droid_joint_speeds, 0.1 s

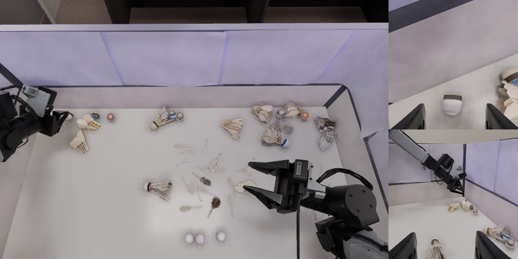R joints 17 82 25 67 -56 8, 276 -138 238, 29 95 10, 96 -29 0, 50. L joints 10 115 75 -3 19 25, 528 408 86, 73 -20 -65, -35 -93 -11, 50. Camera 142 -10 763, 43 -1 -90, -1 -100 0

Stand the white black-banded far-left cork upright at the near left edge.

[0.00, 0.00, 0.00, 0.00, 0.00, 0.00, 0.49, 0.00, 0.14, -0.02, 0.17, 0.00, 0.00, 0.49]
